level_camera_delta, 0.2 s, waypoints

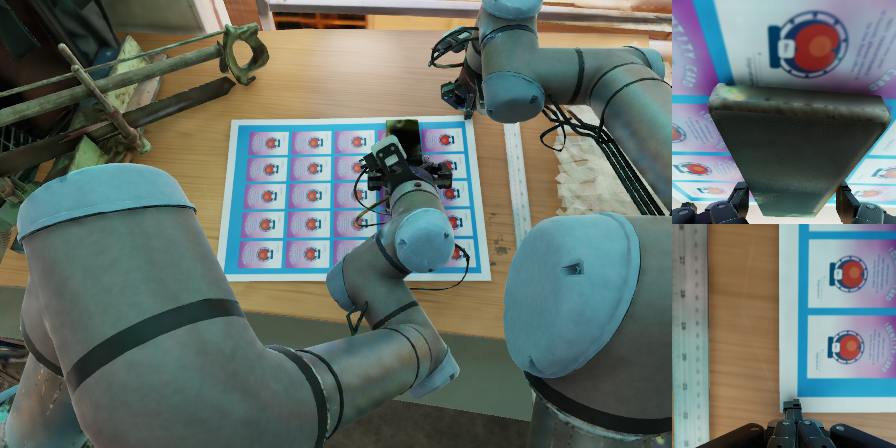R 214 787 556, 0 99 11, -100 0 2, 0. L 85 777 441, 1 64 77, -100 0 0, 71. Camera 802, -5 92 38, 100 6 0

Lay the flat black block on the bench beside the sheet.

R499503498499500500501 L467502501499500501459
